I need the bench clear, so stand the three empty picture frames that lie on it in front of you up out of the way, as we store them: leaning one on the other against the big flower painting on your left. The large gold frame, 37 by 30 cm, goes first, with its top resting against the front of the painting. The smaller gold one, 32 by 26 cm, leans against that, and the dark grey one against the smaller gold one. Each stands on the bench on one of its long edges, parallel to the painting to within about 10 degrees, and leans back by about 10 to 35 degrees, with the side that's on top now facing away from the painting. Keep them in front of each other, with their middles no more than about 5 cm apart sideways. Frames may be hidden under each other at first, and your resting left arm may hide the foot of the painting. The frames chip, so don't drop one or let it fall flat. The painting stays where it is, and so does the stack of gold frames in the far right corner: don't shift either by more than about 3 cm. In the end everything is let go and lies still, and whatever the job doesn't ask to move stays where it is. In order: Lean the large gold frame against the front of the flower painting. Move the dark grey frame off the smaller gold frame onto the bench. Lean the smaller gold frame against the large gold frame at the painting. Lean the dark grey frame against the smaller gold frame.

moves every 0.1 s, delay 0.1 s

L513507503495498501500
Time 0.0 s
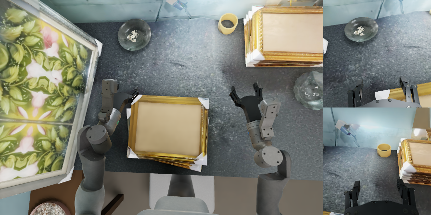C580 R556672296488527596599499512073e566661152 L444675299514560579599500483072e415664178

L526514505489497501500
L529509506491499499500
L524510508493499502500
L525518507490497502500
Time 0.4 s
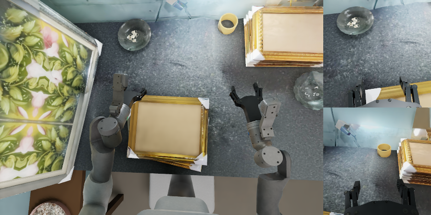C580 R556672296488527596599499512073e566661152 L452680300510569572599499487072e420666186

L525516506491498501500
L522518507493499501500
L521523505492499501500e513499519
L521523503492499501500e510497518
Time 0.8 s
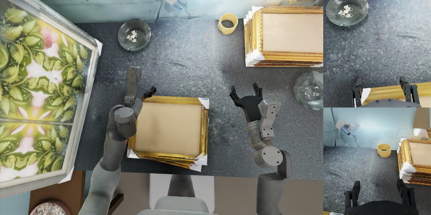C580 R556672296488527596599499512073e566661152 L461688302507577563600499490072e425665196

L511511504496499501500
L509510503497499500500
L508511502497499501500e495496511
L509512501497499501500e491494512
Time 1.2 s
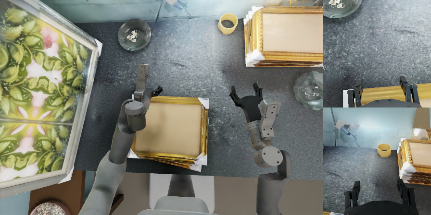C580 R556672296488527596599499512073e566661152 L466694303505582557600499492072e428665201

L505509503
L505508502498500501500
L502505501
L503503501e490494509
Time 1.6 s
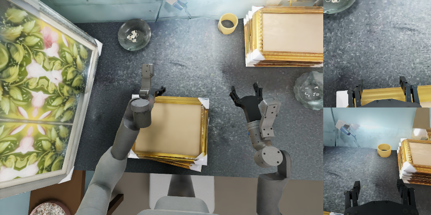C580 R556672296488527596599499512073e566661152 L468698303503583555600500493072e426663204

L504505501499500500500e487493510
L501506502498500501500
L504506501
L503503501
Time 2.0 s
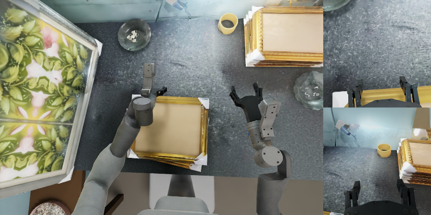C580 R556672296488527596599499512073e566661152 L470700304504585553600500493072e423662207

L502501500e494496506
Le493495506
L498500501
hold
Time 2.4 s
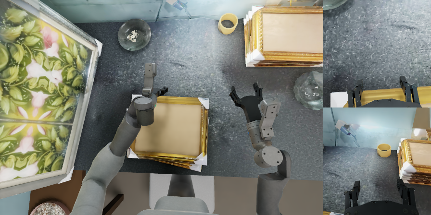C580 R556672296488527596599499512073e566661152 L471700304504585553600500493072e422661208

hold
hold
R499503485498500507478 L499508501
R499507471497501514478 L499517501499499501500
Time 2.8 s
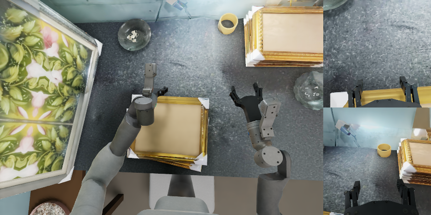C580 R556672295488527595599501513069e565661151 L471701304504585553600500493072e422661208

R501508475497501511485 L499515499
R501509474497501512500e500487475 L500515499e493497502
R500507469497501516500e501483470 L501518500e491496502
R501509476496501509500 L498515500
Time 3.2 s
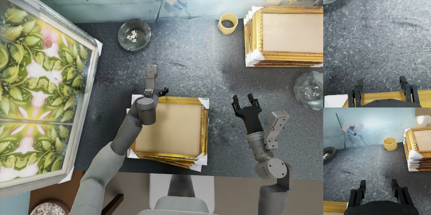C580 R555674283482527595596524511051e562656140 L470708304503585553600500494072e421660208

R501508475496501510500 L504508488
R499506469496501516500 L509505478
R501508477497502510500e506484480 L508505481
R502507478497502510500e510482481 L509502479
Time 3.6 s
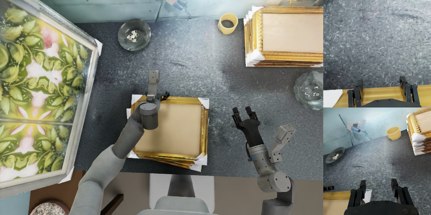C580 R554676274479528594592539509051e560650132 L472710299502585552600501494072e420661205

R497508470496500515500 L511500472
R500511463495501518500 L516502464
R501511463495502518500 L517502463
R501511463495502518500e506472478 L518501463
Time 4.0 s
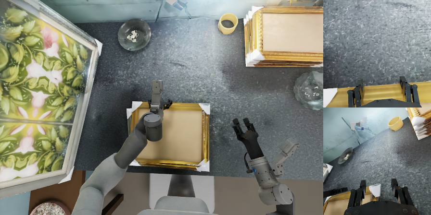C580 R553679263474527593581559506051e561642124 L475710289502585553600501495072e420663199

R501511463495501518500e512471480 L518501463e512510469
R499512466495500515500 L511487478500501498500e515508477
R500511471495501514500 L504473492499500496500
R500508476496501512500 L498467505501499497500
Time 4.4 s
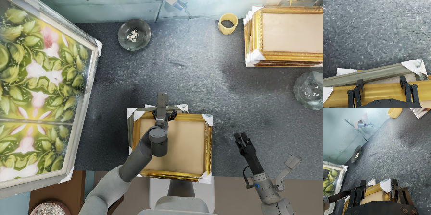C580 R553682250469524592564577501051e562632116 L480707278503585552600500494072e423666189

R500509472496501514500e509480491 L493472496501498490477
R500509467496501517500e512477490 L487476485501497483477e482498467
R497513462495500517500 L478483479501495482485e471494457
R497512462494501517500 L480488477501495482500
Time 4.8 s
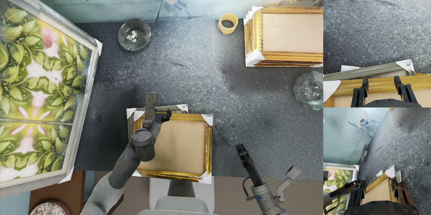C580 R552684238465521591545589497051e564625113 L477697275516583553598483497051e420666183

R498509474496501511500 L485494485501497489500
R496509474497500509500 L486495486500498490500
R494508470497500512500e505486496 L487492484500498487500
R494510469496501512500 L484493485500497489500
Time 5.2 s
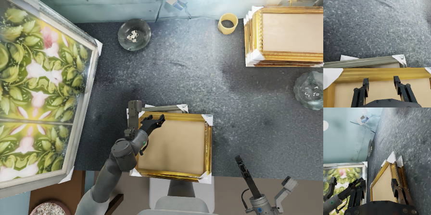C580 R551687227462518591528596493051e564620110 L472693269531578555593463500050e410662170

R490509469496500510500 L486494485500497489500
R487508467496500510500 L487493485501497488500
R487509465496500510500 L485494484500497489500
R492507477498500506500 L489497489500498493500
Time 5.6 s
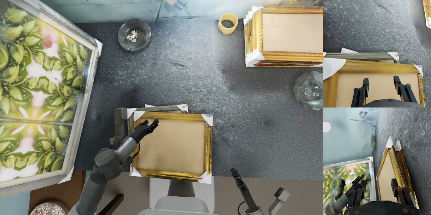C580 R547690214460516590513598489051e564615109 L467690263542571556585447503050e403655157

R488507479498500503500 L489495490500498493500
R481506475499499503500 L489492487500498490500
R477507469498499504500 L485492485500497488500
R486505480 L489496489500498493500
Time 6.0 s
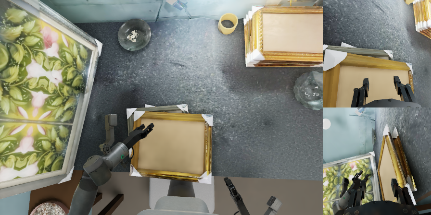C580 R541692205458515589508599487051e563612108 L463687259550564558576436505050e401648148

R484506481e504495499 L489496489500498493500
R479506478500499500500e504496500 L490491488500498489500
R473508472499497500500 L485492485500496488500
R484505483 L489497490500497493500
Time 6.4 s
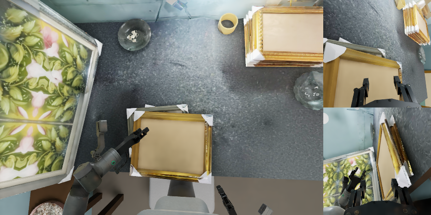C580 R533695196457515589507599487051e563611107 L459683254558556560566425506050e401642139

R487514489 L488496488499497492500
R485525490e504520506 L486490485500497486500
R486523492e507520507 L485494486499497489500
R491526497 L484493485499497489500
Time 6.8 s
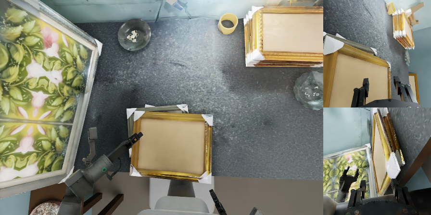C580 R527701191456516589508599486051e562615109 L455680250563546562553416508050e403636131

R494531502 L484487483500497485500
R496525504 L485493486500497489500
R498510503e507511506 L485494487500497489500
R499502501e510503503 L487490486500497487500
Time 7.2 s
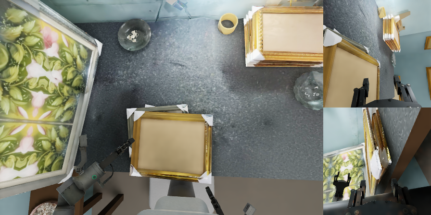C580 R525711191456516588507599486051e563624112 L450675244569534564537408509050e406631126

L486493487499497489500
L492497492499498494500e495488496
L493497494500498495500e493488498
L494496492500499494500
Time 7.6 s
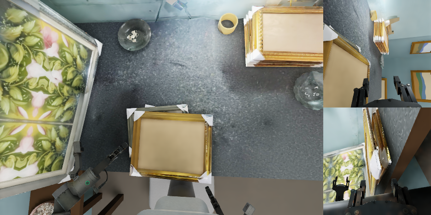C580 R525711191456515588507599487051e565624112 L446672240570524567524403510050e407627123

L493496492499499494500
Re508500502 L494496494499499495500
Re508500502 L496497495500499496500
L496498495500499496500e494491500
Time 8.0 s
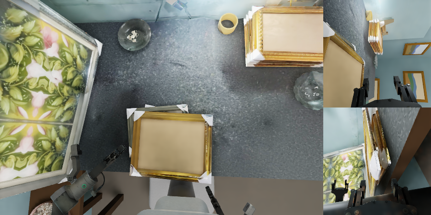C580 R525711191456515588508599486051e566625113 L443670238571519568516402510050e406624122

L495498495500499496500e492490500
L496498494499500496500
L498499497
hold
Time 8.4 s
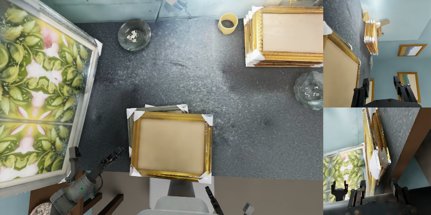C580 R525711191456515588507599486051e567625113 L442669236572515568510401510050e404622122

hold
hold
R499500507
R498500514499500500500
R497499519
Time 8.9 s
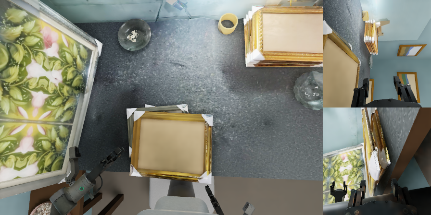C580 R525712193456516588508599486051e567625113 L442669236572515568510401510050e404622122

R497499519
R497499519
R496498519500499501500
R497498512500499501460
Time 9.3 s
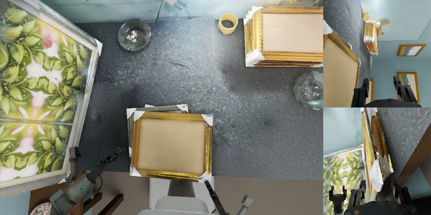C580 R524712200455517588508599485051e567627114 L442669236572515568510401511050e404622122

R499498505501500500460
R500500501500500500462
R500500500500500500478
R500500500500500500478
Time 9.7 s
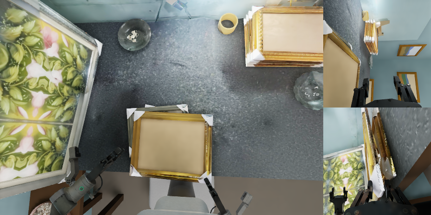C580 R523711202455516588507599485024e567627114 L442669236572515568510401510050e404622122

R500500500500500500478
R500485504501500501490
R500471508
R500471507502500501490 Le496496501
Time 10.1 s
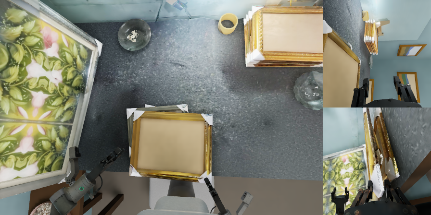C580 R523708203455516588507599486023e568626114 L442669236572515568510401510050e404622122

R502471508502499501480 Le496496501
R504468512502499501481
R504471511502499501482
R510478516501495501482
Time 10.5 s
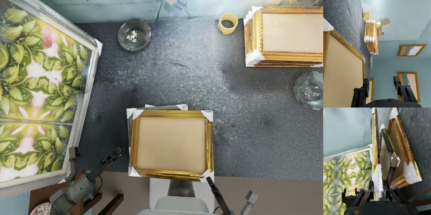C580 R524697207454513588506599488019e571619112 L442669236572515568511401511050e403621122

R516481524501491501490
R519481527502491501490
R519485528502490501490
R521488529501488501490
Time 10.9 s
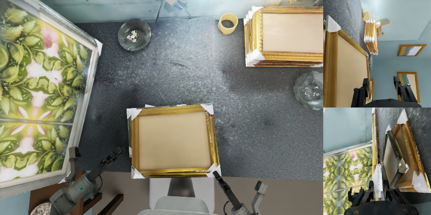C580 R530691215444514582506599487019e581618115 L442669236572515568510401511050e403621122

R523489531502488501490
R513491520502493501490
R514493520501493500490 L504507504500503498500
R518492523500490501490 L507514508500506496500
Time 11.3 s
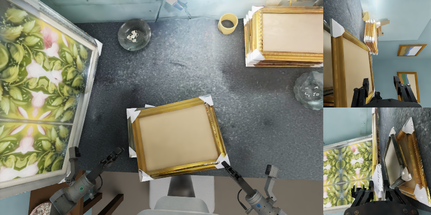C580 R538689224432514572506599487019e593621123 L442669237573514567509401511050e402623124

R524489532502489501490 L509517511501507496500
R514492520502493501490 L505510507501504498500
R514491520502493501490 L506510507500504497500e485508518
R518491523500490502490 L508514509500506496500e481511525
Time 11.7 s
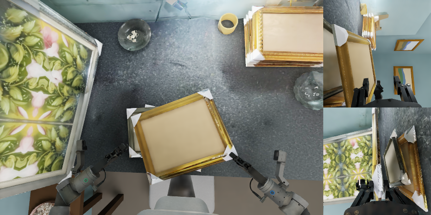C580 R545688232423513563507599487019e602624133 L445675240578510562505401509050e397629131

R524488532501489501490 L509518511500507495500
R515491521502494501490 L505511508500504497500
R514491521502494501490 L506511508500504498500
R517492523500490502490 L508514509500506496500e488513527
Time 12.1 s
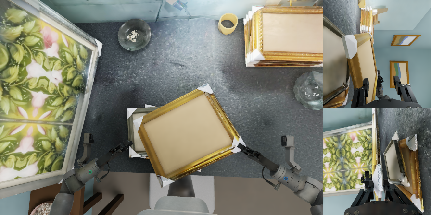C580 R552686240417513554508599488019e608626143 L448680243582506557501400509050e392633139

R522489529501489501490 L508515511501507496500e487514532
R514491521501493501490 L505511507500505498500
R511493517501495501490 L505508506500504498500
R510493515501495502490 L505508506500503498500
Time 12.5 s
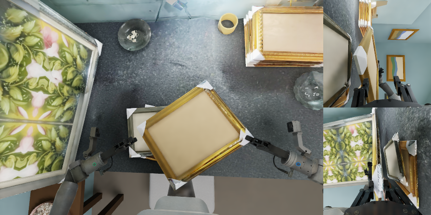C580 R559684248411513543509599489019e614627156 L450684246586502550497400509050e389637148

R511492517501495502490e510495528 L504508507500503498500
R508492514501496502490e510493525 L503506505500503498500e493503517
R506494511501497501490 L503505504e492500515
R503495506 L502504502
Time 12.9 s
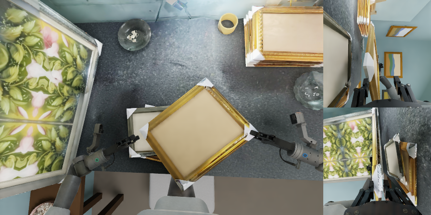C580 R563683252408513537509599489019e617627165 L452687247588500547494401510050e388640154

R502494506500499501490 L502502502500501499500
R503494506500498502490e505494513 L501502503501502499500
R504494508501498502490e505494516 L502503503
R505494508501498501490 L502504503500501499500
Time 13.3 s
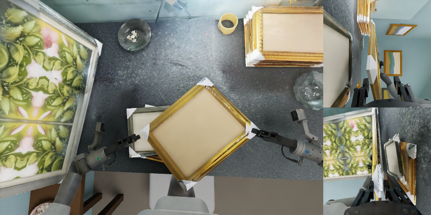C580 R564683254407513535509599489019e617626168 L452688248589499545494401509050e387640157

R503494507501498501490 L502503502500501498500e496500510
R502494505 L502502502e495498509
R500494503
R498495501
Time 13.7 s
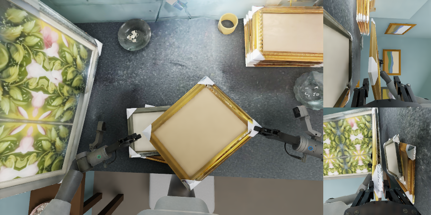C580 R566682256407513533510599490019e618626172 L453689249590497544492401509050e386641159

R498496501
R498496501
R499496501
R499496501
R499496501
R498495501
R498495501
R498496501
